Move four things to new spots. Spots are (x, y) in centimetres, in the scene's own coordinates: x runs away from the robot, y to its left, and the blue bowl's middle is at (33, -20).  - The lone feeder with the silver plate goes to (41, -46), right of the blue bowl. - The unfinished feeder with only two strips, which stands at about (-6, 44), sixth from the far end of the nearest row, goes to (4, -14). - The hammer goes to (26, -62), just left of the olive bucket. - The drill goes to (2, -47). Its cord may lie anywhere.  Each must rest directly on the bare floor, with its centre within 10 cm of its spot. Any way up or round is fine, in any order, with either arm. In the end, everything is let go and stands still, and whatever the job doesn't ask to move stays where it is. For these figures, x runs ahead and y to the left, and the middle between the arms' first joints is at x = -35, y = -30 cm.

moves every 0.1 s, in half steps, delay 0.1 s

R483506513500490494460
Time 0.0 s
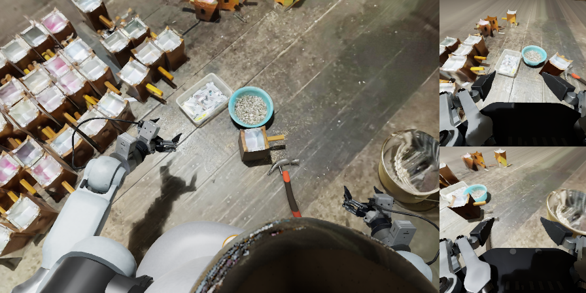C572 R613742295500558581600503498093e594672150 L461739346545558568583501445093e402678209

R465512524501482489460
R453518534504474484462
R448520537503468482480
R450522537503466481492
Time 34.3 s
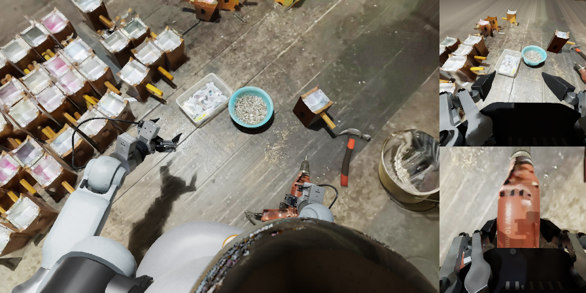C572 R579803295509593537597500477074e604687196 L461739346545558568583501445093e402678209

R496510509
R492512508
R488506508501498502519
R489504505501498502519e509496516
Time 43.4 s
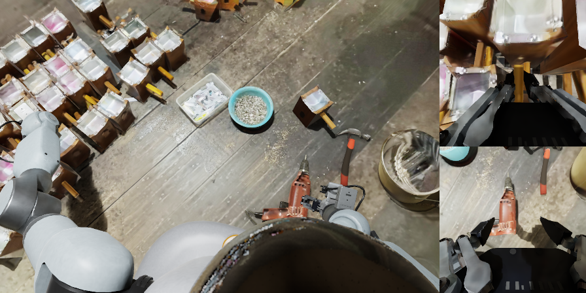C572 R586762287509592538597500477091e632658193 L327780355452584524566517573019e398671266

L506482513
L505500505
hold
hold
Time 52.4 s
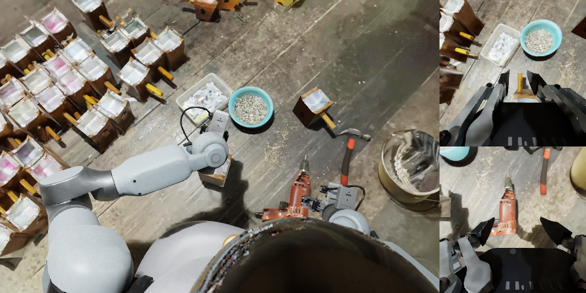C572 R586762287509592538597500477091e632658193 L497755350503584555594516470036e413679274

hold
hold
hold
hold
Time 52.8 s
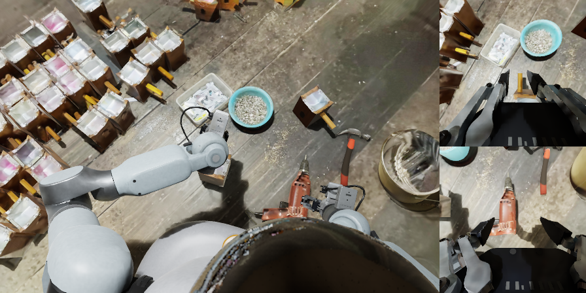C572 R586762287509592538597500477091e632658193 L497755350503584555594516470036e412679275

hold
hold
hold
hold
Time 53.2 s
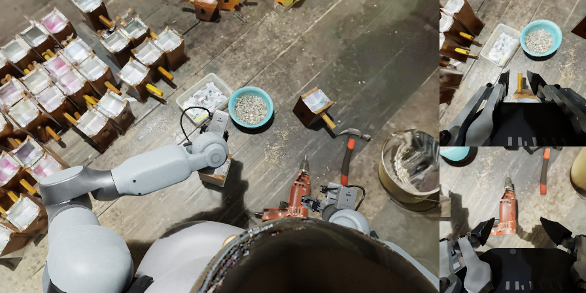C572 R586762287509592538597500477091e632658193 L497755350503584555594516470036e412679275

done
